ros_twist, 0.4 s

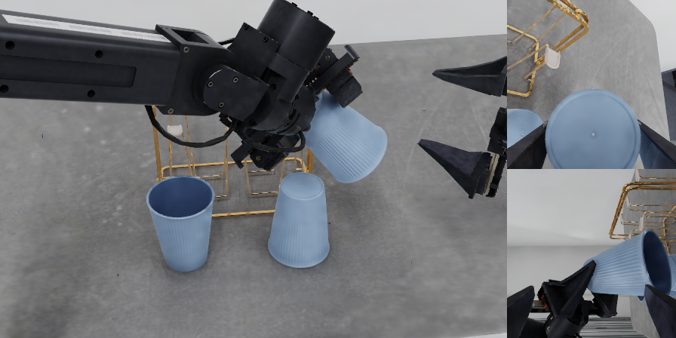R 209 -203 234, 62 78 -1, -1 0 -100, 87. L 253 -80 210, 65 -50 -57, 3 -73 68, 64. Camera -340 74 598, 79 -11 -61, -13 -99 0

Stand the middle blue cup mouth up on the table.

right_twist: {linear: {x: 0.000, y: 0.000, z: 0.000}, angular: {x: 0.00, y: 0.00, z: 0.00}}
right_gripper: {position: 0.088}
left_twist: {linear: {x: -0.001, y: -0.014, z: 0.008}, angular: {x: -0.74, y: -0.01, z: 0.01}}
left_gripper: {position: 0.023}
